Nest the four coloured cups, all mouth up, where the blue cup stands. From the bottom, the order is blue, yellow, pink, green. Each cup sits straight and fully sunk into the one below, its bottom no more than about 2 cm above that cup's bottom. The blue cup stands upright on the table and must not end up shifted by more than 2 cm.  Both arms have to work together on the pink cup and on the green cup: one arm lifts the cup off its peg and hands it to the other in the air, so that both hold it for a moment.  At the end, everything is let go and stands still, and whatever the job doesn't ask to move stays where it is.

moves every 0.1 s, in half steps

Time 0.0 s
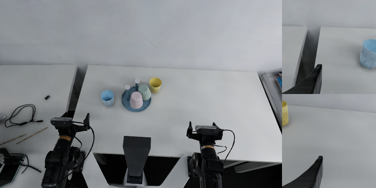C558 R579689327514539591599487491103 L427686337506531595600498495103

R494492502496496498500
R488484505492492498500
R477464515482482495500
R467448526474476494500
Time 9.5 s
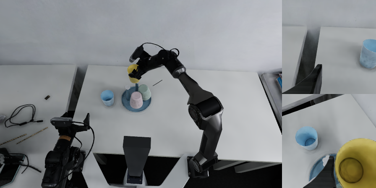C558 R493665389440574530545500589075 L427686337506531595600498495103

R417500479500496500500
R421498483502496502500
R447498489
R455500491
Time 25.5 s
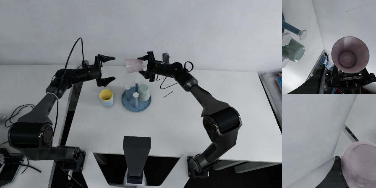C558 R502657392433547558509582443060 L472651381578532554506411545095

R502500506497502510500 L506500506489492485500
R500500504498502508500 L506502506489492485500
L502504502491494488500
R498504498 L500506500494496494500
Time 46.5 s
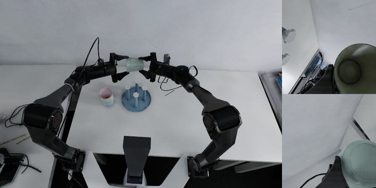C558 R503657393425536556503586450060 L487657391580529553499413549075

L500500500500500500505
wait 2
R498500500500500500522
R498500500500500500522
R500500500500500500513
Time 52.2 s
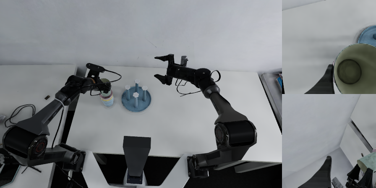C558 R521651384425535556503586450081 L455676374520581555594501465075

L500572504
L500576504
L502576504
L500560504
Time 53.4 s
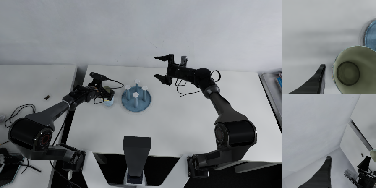C558 R521651384425535556503586450081 L456692374520580556594501465094

L500508498
L500498496
L498490494
L495460484
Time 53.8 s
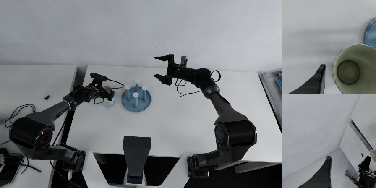C558 R521651384425535556503586450081 L455692374519581555594501465094

L490430475
L488398469
L488380467
L490398469
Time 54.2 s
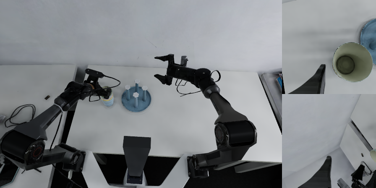C558 R521651384425535556503586450081 L453681370518581555594502466094

L492422474
L497454482
L499474490
L502482496
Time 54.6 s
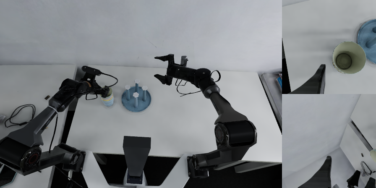C558 R521651384425535556503586450081 L452673367518582555594502466094

L502484498
L502482498
L502482498
L502486498
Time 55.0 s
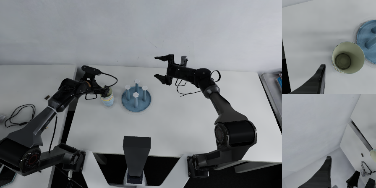C558 R521651384425535556503586450081 L452671367519581555594502466094

L502492500
L500496500
hold
hold
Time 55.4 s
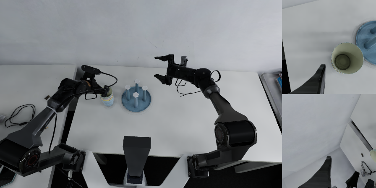C558 R521651384425535556503586450081 L453671366519581555594502465094

hold
hold
hold
hold
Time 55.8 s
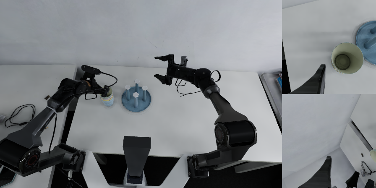C558 R521651384425535556503586450081 L453671366519581555594502465094

hold
hold
hold
hold
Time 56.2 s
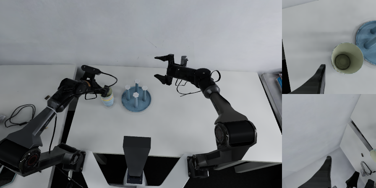C558 R521651384425535556503586450081 L453671366519581555594502465094

hold
hold
hold
hold
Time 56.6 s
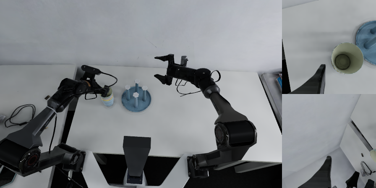C558 R521651384425535556503586450081 L453671366519581555594502465094

done
